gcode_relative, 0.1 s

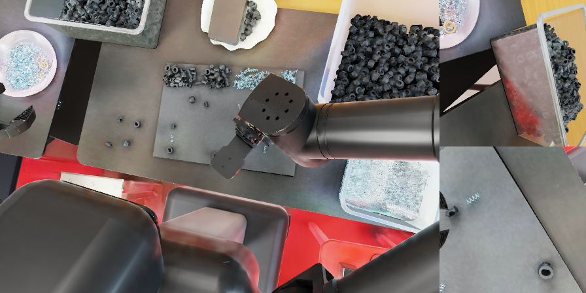R 287 -121 50, 0 0 -100, 47 88 0, 19. L 267 438 127, 76 -32 -57, -39 -92 -1, 94. Camera 181 -170 850, 7 18 -98, 19 -97 -16

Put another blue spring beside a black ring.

T1 G91 G1 X5.7 Y1.5 Z0.2 A-0.1 B-0.1 C-4.0 S19.4
